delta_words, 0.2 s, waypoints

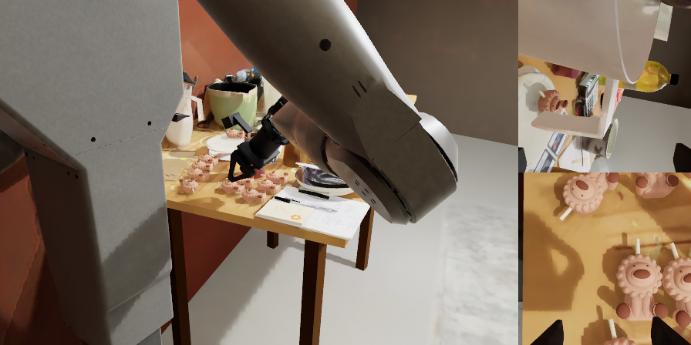R -46 407 930, -55 77 31, 49 0 87, 52. L -197 306 1214, 59 35 73, 20 -94 28, 89. Camera 475, 0 40 92, 100 -1 0

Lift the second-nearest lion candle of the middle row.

R right 7 down 5 near 4 cw 1 open 1 L right 2 up 2 away 1
